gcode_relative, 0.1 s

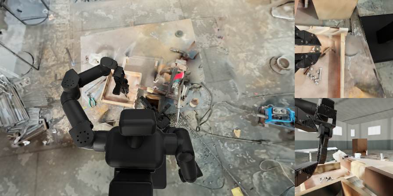R 319 6 218, 71 70 -7, -5 -5 -100, 74. L 390 145 150, -20 -8 -98, 9 99 -10, 18. Camera 1 -44 1254, 30 1 -95, 6 -100 1

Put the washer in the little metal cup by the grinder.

T1 G91 G1 X4.4 Y10.3 Z0.5 A0.2 B-0.1 C0.0 S74.8
T2 G91 G1 X1.1 Y-1.3 Z3.7 A0.0 B1.5 C3.9 S0.0
